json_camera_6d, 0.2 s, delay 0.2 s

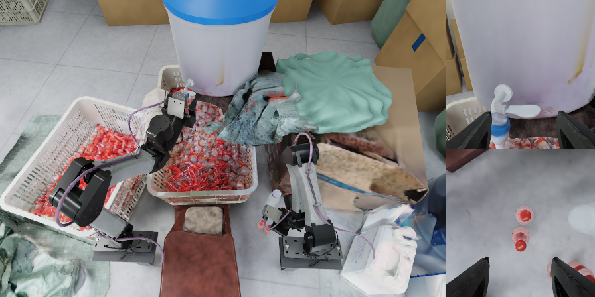R 223 332 1148, -36 33 87, 44 -77 47, 48. L -122 -170 879, 32 -85 42, 95 30 -12, 51. Camera 1324, 2 -50 -86
{"right": {"position": [0.223, 0.332, 1.148], "rotation": [-0.823, -0.552, -0.132, 0.438, -0.767, 0.469], "gripper": 0.048}, "left": {"position": [-0.122, -0.170, 0.879], "rotation": [0.021, -0.440, -0.898, 0.947, 0.296, -0.122], "gripper": 0.051}}

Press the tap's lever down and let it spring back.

{"right": {"position": [0.223, 0.332, 1.148], "rotation": [-0.823, -0.552, -0.133, 0.438, -0.767, 0.469], "gripper": 0.048}, "left": {"position": [-0.127, -0.169, 0.837], "rotation": [-0.015, -0.383, -0.923, 0.947, 0.290, -0.135], "gripper": 0.060}}
